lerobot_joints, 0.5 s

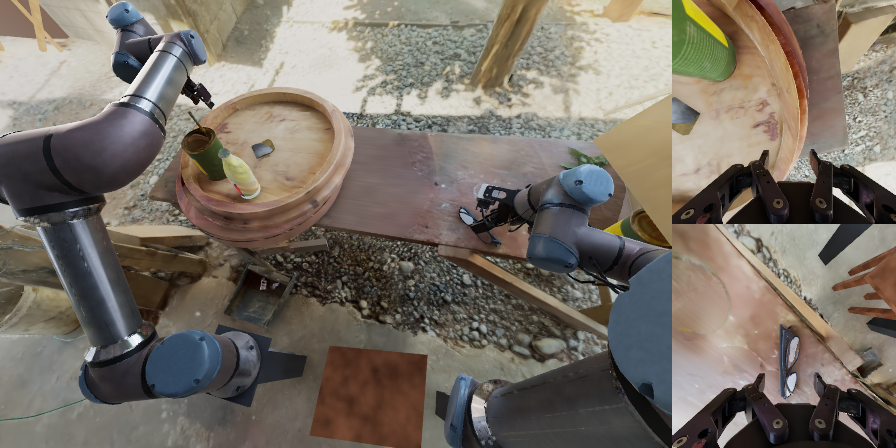R joints 77 -77 129 -153 -73 -56, 517 -256 46, 24 24 -94, -70 71 0, 77. L joints 109 -44 50 -106 -96 33, 762 717 183, 20 -5 -98, 25 97 0, 66. Camera 78 0 764, 43 20 -88, 23 -97 -11
{"right_j1.pos": 76.6, "right_j2.pos": -76.5, "right_j3.pos": 129.3, "right_j4.pos": -153.2, "right_j5.pos": -73.2, "right_j6.pos": -55.7, "right_grip.pos": 88, "left_j1.pos": 108.9, "left_j2.pos": -43.9, "left_j3.pos": 50.1, "left_j4.pos": -105.8, "left_j5.pos": -96.1, "left_j6.pos": 33.0, "left_grip.pos": 75}

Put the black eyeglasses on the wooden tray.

{"right_j1.pos": 76.5, "right_j2.pos": -73.7, "right_j3.pos": 130.3, "right_j4.pos": -156.8, "right_j5.pos": -73.3, "right_j6.pos": -55.7, "right_grip.pos": 89, "left_j1.pos": 108.9, "left_j2.pos": -43.9, "left_j3.pos": 50.1, "left_j4.pos": -105.8, "left_j5.pos": -96.1, "left_j6.pos": 33.0, "left_grip.pos": 75}
